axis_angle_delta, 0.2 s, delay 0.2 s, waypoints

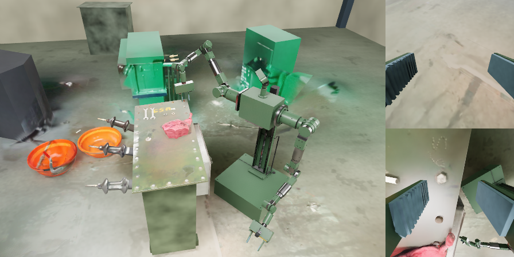R 291 -581 72, -7 5 -100, -86 51 8, 55. L 641 407 -550, 75 1 -66, -2 -100 -4, 86. Base. Head -43 36. Camera 1683 812 1218, -59 -55 -59, -69 73 0

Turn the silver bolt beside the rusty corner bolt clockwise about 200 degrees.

right position: -3.1 0.7 6.0; rotation: -0.20 -0.96 0.21 0.9; gripper: 5.5
left position: 0.0 0.0 0.0; rotation: -0.87 -0.48 0.06 0.4
base: 0.0 0.0 0.1
head: 0.1 -0.1
